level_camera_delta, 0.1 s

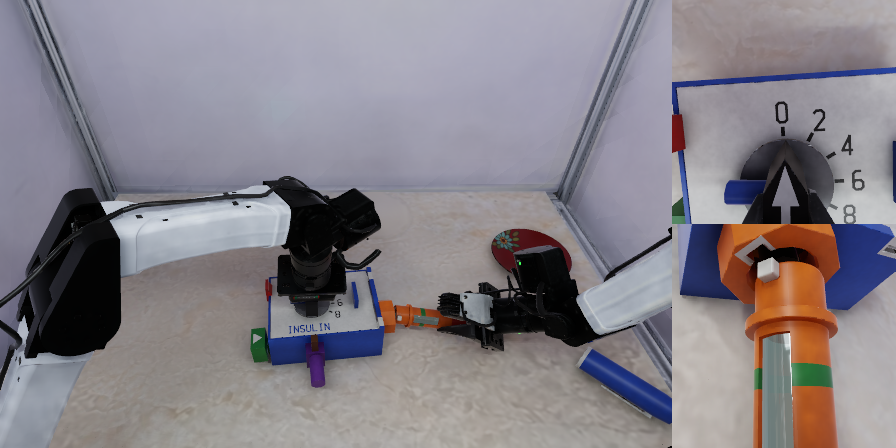R 188 622 482, -77 53 34, 9 -44 89, 32. L -43 560 489, -5 93 36, 100 3 7, 20. Camera 665, 0 64 77, 100 0 0

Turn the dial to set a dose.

R495500500500500500468 L500500500500500500496
